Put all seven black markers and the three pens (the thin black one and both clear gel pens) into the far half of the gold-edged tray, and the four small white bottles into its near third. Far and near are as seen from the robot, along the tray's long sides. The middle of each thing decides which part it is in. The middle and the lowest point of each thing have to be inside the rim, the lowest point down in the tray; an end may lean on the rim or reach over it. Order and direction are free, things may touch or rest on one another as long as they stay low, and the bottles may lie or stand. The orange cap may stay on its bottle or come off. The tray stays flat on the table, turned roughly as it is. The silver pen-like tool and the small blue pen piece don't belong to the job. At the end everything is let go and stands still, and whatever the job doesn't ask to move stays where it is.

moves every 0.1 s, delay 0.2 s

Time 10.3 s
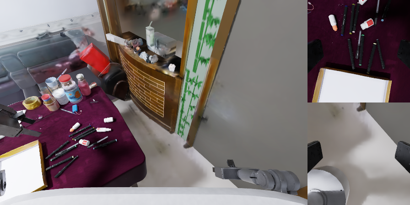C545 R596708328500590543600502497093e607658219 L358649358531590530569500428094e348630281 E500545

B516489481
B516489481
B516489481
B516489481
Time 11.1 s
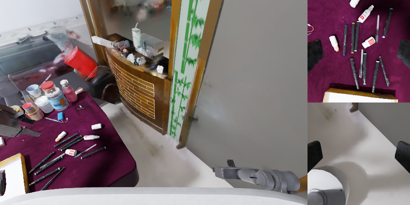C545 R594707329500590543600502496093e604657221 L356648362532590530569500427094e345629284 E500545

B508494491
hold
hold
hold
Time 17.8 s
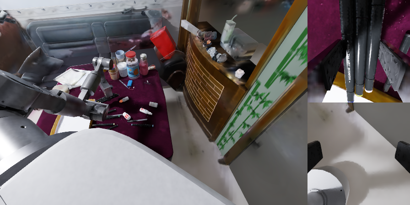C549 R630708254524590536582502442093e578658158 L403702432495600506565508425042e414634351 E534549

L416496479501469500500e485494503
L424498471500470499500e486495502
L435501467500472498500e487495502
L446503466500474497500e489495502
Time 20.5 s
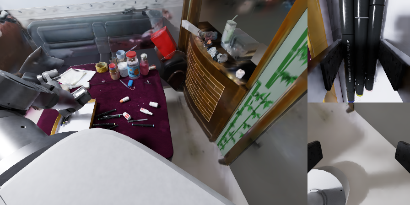C549 R630708254524590536582502442093e578658158 L342715403500600500600500509041e400631351 E534549

L500494500
L500488500
L500487500
L500487500
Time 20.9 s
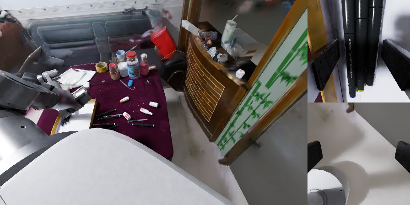C549 R630708254524590536582502442093e578658158 L342713403500600500600500509051e401631351 E534549

L500487500
L500486500
L500486500
L500493500
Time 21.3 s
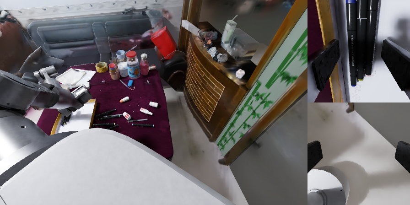C549 R630708254524590536582502442093e578658158 L342707403500600500600500510051e401630352 E534549

hold
hold
hold
L500499501500502501500e500501499
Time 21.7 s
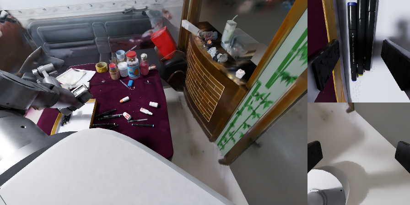C549 R630708254524590536582502442093e578658158 L342705403500600500600500510051e402630352 E534549

L502496505501506502500e501504496
L506492510501511504500e501508492
L512490514500517506500e501511489
L522490518500523507500e502514486
L534491520500528506500e503516483
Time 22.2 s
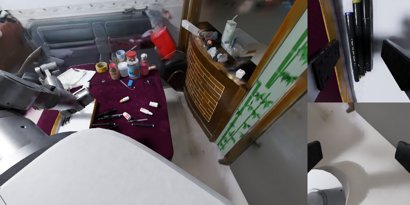C549 R630708254524590536582502442093e578658158 L344702407494600502600506493051e402633349 E534549

L550495519499531505500e503517481
L565500516498534504500e505518479
L578507507497537501500e506518478
L588511497497537499500e506518477
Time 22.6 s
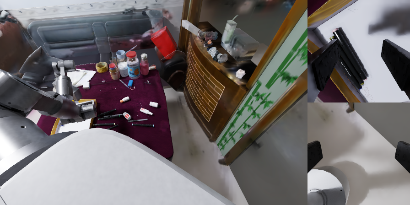C549 R630708254524590536582502442093e578658158 L365699416487599505585514449051e404640342 E534549

L591515485496536498500e506517477
L589516475495534496500e506515479
L581515469495531495500e506512481
L568513468495526496500e505510484
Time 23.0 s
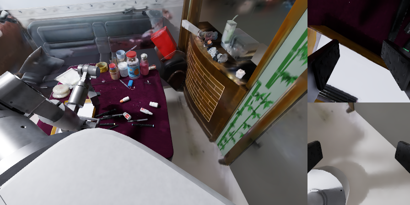C549 R630708254524590536582502442093e578658158 L404704411494600505546508412051e406646333 E534549

L550510472496519497500e503507488
L530506482498511497500e502505492
L511502492499504499500e501502497
L502501498
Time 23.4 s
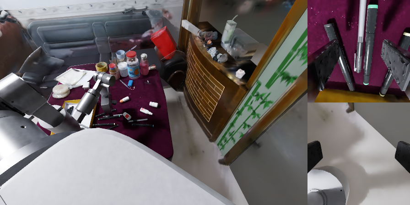C549 R630708254524590536582502442093e578658158 L426708400500600501519501402051e408649328 E534549

L502501499
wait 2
L500506499
L500512499
L500514500
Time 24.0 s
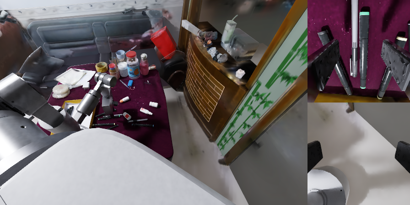C549 R630708254524590536582502442093e578658158 L426709400500600500519500402051e408650327 E534549

L500513500
L500513499
L501513499
L501509500
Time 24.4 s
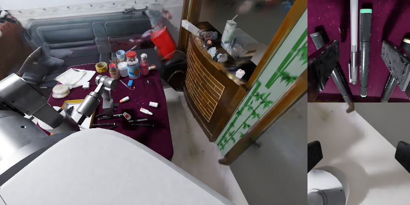C549 R630708254524590536582502442093e578658158 L426714400500600500519500402051e408650326 E534549

L500505500
L500504500
L501503500500501500465
L501502500500501500465
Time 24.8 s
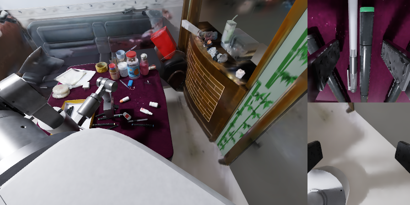C549 R630708254524590536582502442093e578658158 L426717400500600500519500402051e408651325 E534549

L500501499500500500484
L501501499500500500493
L501495501500500500493
L500488502500500500493
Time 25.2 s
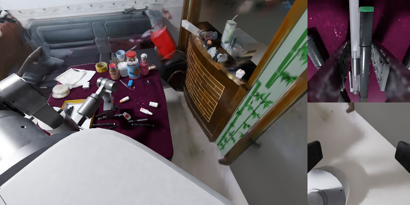C549 R630708254524590536582502442093e578658158 L426718400500600501518501402023e408651326 E534549

L500493501
L500492501
L501488500
L501487500
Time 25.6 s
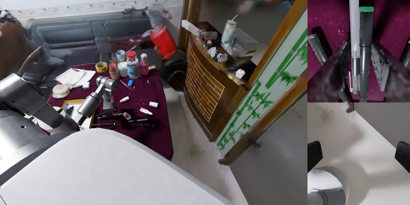C549 R630708254524590536582502442093e578658158 L426714400499600500518500402023e408650327 E534549

L501487500
L501486500
L500486500
L500486500
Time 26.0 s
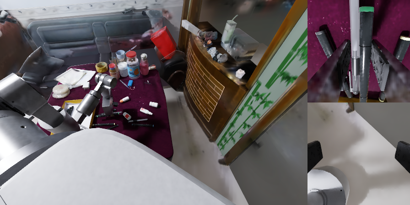C549 R630708254524590536582502442093e578658158 L426708400499600500518500402023e408650328 E534549

L501487500
L501493500
hold
hold
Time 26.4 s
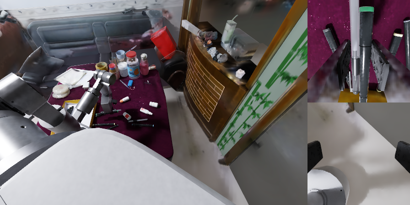C549 R630708254524590536582502442093e578658158 L426704400499600500518500402023e408649329 E534549

hold
L494500503500497500490e499499501
L475500511501487501490e495497505
L451499520501475503504e492494509
L431498524502465503500e489491513
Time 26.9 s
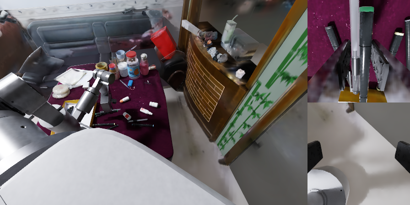C549 R630708254524590536582502442093e578658158 L421703402499600500527501404023e407648331 E534549

L419497522502459502500e487489514
L413497516502455502500e487487516
L415498508502453501500e487486516
L422500500502454499500e487486515
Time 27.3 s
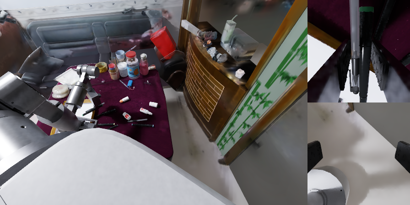C549 R630708254524590536582502442093e578658158 L387703411495600501578505437023e402644336 E534549

L436501495502459497500e489487514
L451503492501466496500e490488512
L466503492500474497500e492491509
L482502495500485498500e496495506
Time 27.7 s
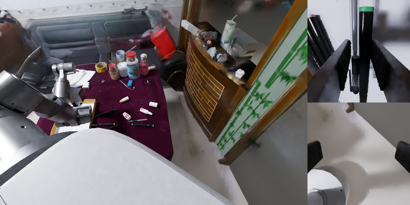C549 R630708254524590536582502442093e578658158 L359703408498600500600502496023e397639341 E534549

L494501499500495499500e499498502
hold
hold
hold
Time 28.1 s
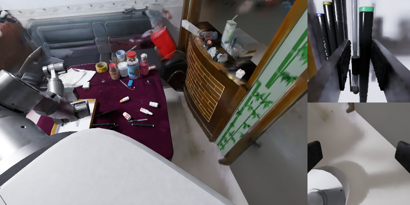C549 R630708254524590536582502442093e578658158 L354704407500600500600500509023e396637343 E534549

hold
L500506500
L500512499
L501514499500500500490
L501515499500500500504
L501514499
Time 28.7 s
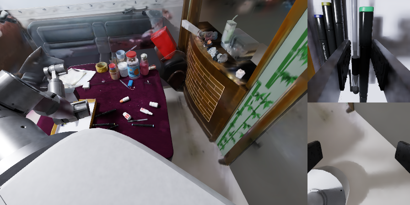C549 R630708254524590536582502442093e578658158 L354707408500600500600500509023e396637343 E534549

L501512499
L500512499500500500490
L500512499
L500508500500500500504
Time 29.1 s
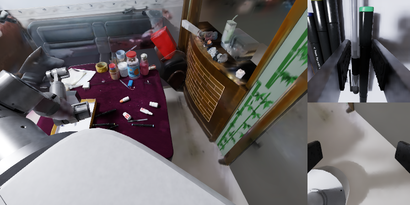C549 R630708254524590536582502442093e578658158 L354713407500600500600500509023e396638342 E534549

L500506500
L500505500
L500503500500500500514
L500500500500500500509
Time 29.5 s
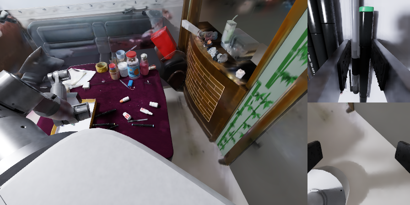C549 R630708254524590536582502442093e578658158 L354716407500600500600500509023e396638342 E534549

L500494500
L500488500
L500487499
L500487499
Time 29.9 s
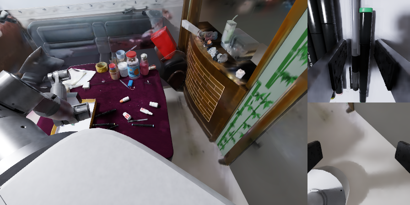C549 R630708254524590536582502442093e578658158 L355714407500600500600500509033e396638342 E534549

L500489500
L500489500500500500540
L500488500500500500540
L500493500500500500527
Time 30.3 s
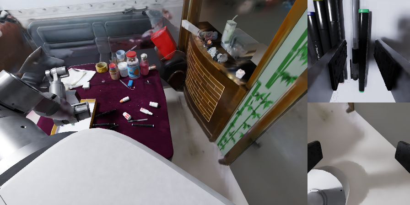C549 R630708254524590536582502442093e578658158 L355708407500600501600500509063e396638342 E534549

L500499500500500500507
hold
hold
hold
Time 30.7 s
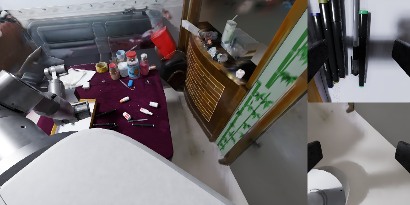C549 R630708254524590536582502442093e578658158 L355707407500600501600500509079e396637342 E534549

L502499501500502500500e500500500
L506497506500504501500e500500501
L512495512500507503500e501500501
L520494517501512503500e502501500
L529493521501515503500e503502500
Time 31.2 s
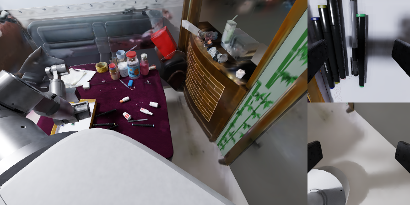C549 R630708254524590536582502442093e578658158 L357705410497600501600503503079e397637343 E534549

L538493523501518504500e504502501
L548493523501521504500e505503500
L558495520501523504500e506503500
L567497516501526503500e507504500
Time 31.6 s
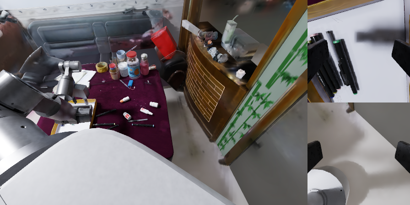C549 R630708254524590536582502442093e578658158 L373702420492600504597508477079e398638343 E534549

L576499510500527502500e509503501
L582502502499528502500e509503502
L586505492499529501500e510504501
L587507482498529500500e510505500
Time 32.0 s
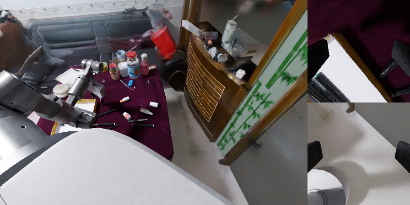C549 R630708254524590536582502442093e578658158 L406701426491599508579512440079e402639344 E534549

L586508472497529500500e511504500
L581508464497528499500e511504499
L575509456496527498500e511505498
L566509453496525499500e511504498
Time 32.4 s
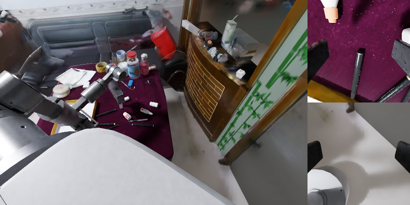C549 R630708254524590536582502442093e578658158 L444704415495600508546509412079e407640344 E534549

L556508453496521499500e510504499
L546507455496518498500e508503499
L535505462497515499500e507503498
L524504472498511499500e506502499
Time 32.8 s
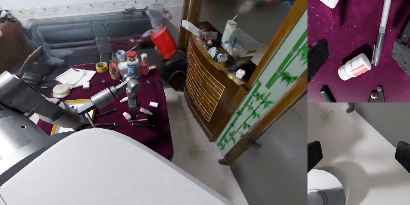C549 R630708254524590536582502442093e578658158 L469707395499600503515503401079e411642344 E534549

L513502483498506499500e503501499
L504501493e501500500
hold
hold
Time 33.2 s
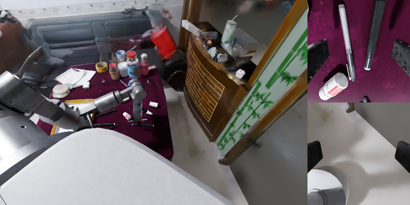C549 R630708254524590536582502442093e578658158 L475708386500600500504500400079e412642343 E534549

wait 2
L500506501
L500512501
L500514500
L500513500
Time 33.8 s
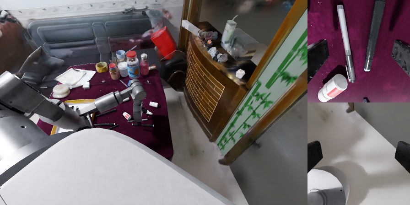C549 R630708254524590536582502442093e578658158 L475710386500600500504500400079e412643343 E534549

L500512500
L500513500
L500509500
L500505500
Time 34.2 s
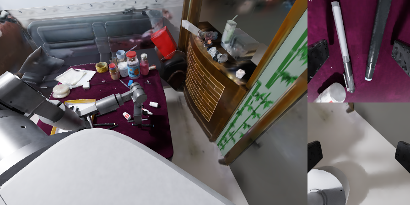C549 R630708254524590536582502442093e578658158 L475716386500600500504500400079e412643342 E534549

L500504500
L500503500500500500460
L500501500500500500460
L500501500500500500460
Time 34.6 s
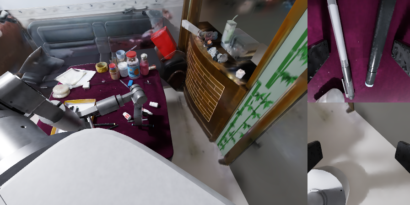C549 R630708254524590536582502442093e578658158 L475718386500600500504500400060e412644341 E534549

L500501500500500500472
L500501500500500500487
L500501500500500500492
L499495501500500500493
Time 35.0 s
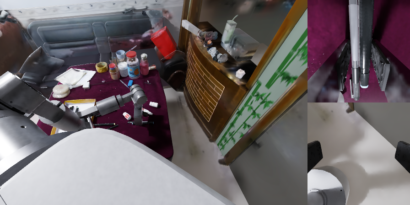C549 R630708254524590536582502442093e578658158 L475718386500600500504500400023e412644341 E534549

L499489502500500500493
L500492501
L500492501
L500488500
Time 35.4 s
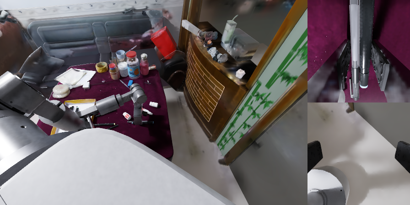C549 R630708254524590536582502442093e578658158 L475715387500600500504500400023e412643342 E534549

L500487500
L500487500
L500487500
L500491500
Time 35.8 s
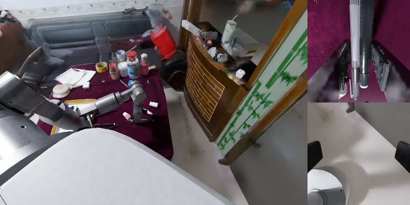C549 R630708254524590536582502442093e578658158 L475710387500600500504500400023e412643343 E534549

L500497501
hold
hold
hold
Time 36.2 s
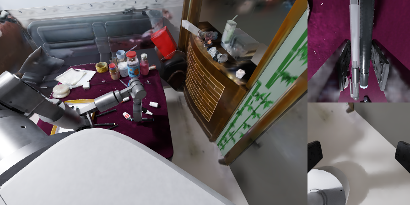C549 R630708254524590536582502442093e578658158 L475708387500600500504500400023e412642344 E534549

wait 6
L497500502501499500490e499500500
L489499510501494501490e497500499
L477499521501488501504e495500499
L464498529501484501500e491500497
L452496534501479501490e488500497
L441496535502474501490e485500495
